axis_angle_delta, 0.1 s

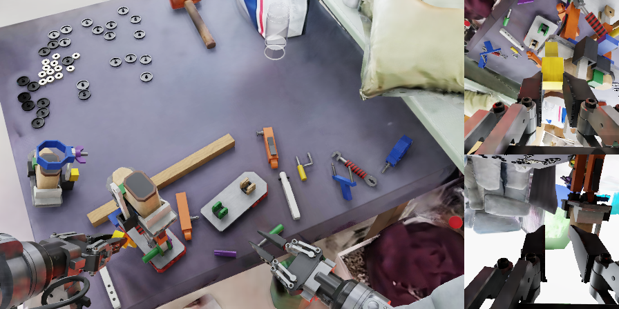R 405 -137 211, 89 42 -16, -44 89 -10, 25. L 472 91 292, 32 -60 -74, 72 66 -22, 20. Camera 107 52 1030, 50 -23 -84, -42 -91 0

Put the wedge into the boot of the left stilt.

right position: 0.0 0.0 0.0; gripper: 2.5
left position: 1.1 2.3 0.4; rotation: 0.34 -0.35 -0.87 8.5; gripper: 0.6
